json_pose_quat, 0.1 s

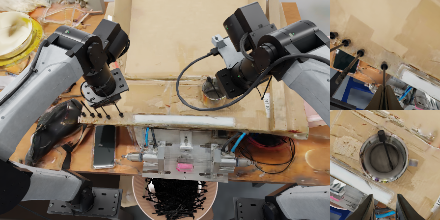R 269 -119 288, 35 15 -92, 51 -86 5, 23. L 242 187 240, 16 3 -99, 50 -87 5, 3. Camera -81 -4 778, 48 7 -87, 7 -100 -4
{"right": {"position": [0.269, -0.119, 0.288], "rotation": [0.026, -0.945, -0.263, -0.192], "gripper": 0.023}, "left": {"position": [0.242, 0.187, 0.240], "rotation": [0.006, 0.963, 0.258, 0.080], "gripper": 0.003}}

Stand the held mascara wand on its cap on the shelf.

{"right": {"position": [0.269, -0.119, 0.289], "rotation": [0.026, -0.945, -0.263, -0.193], "gripper": 0.024}, "left": {"position": [0.241, 0.190, 0.239], "rotation": [0.003, 0.963, 0.259, 0.080], "gripper": 0.000}}
